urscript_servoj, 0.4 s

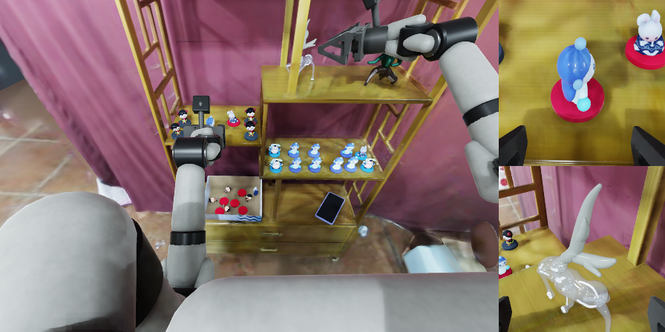R joints -41 33 -4 -89 33 35 -55, 693 -157 712, 54 81 -25, 83 -56 0, 83. L joints 7 -2 -4 -129 -5 60 -2, 619 169 488, 89 -2 -45, -2 -100 0, 62. Torso joints 530. Base. Camera 60 63 891, 72 -2 -70, -2 -100 1
servoj([-0.7095, 0.5758, -0.0670, -1.5512, 0.5682, 0.6094, -0.9612]) # right
rq_move(19) # right
servoj([0.1159, -0.0280, -0.0641, -2.2591, -0.0915, 1.0509, -0.0293]) # left
rq_move(78) # left
set_torso([0.530])
set_base([0.000, 0.000, 0.0000])

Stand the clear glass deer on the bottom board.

servoj([-0.7144, 0.5744, -0.0756, -1.5436, 0.5674, 0.6015, -0.9613]) # right
rq_move(20) # right
servoj([0.1390, -0.0171, -0.0726, -2.3105, -0.0915, 1.0778, -0.0293]) # left
rq_move(73) # left
set_base([0.000, 0.000, -0.0005])
